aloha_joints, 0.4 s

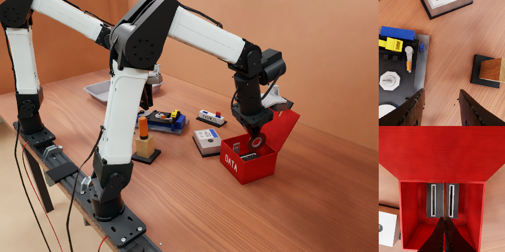R joints -14 107 81 -47 -1 5, 405 -348 121, 30 -6 -95, -32 -95 -4, 3. L joints -30 97 64 -34 21 22, 307 11 120, 16 -49 -86, -83 -53 14, 35. Camera -183 -695 521, 60 62 -50, 72 -70 0
[-0.527, 1.688, 1.117, -0.585, 0.363, 0.383, 0.38, -0.243, 1.863, 1.416, -0.812, -0.023, 0.082, 0.03]

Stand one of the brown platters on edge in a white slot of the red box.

[-0.529, 1.676, 1.194, -0.797, 0.152, 0.138, 0.37, -0.251, 1.908, 1.393, -0.803, 0.013, 0.072, 0.00]
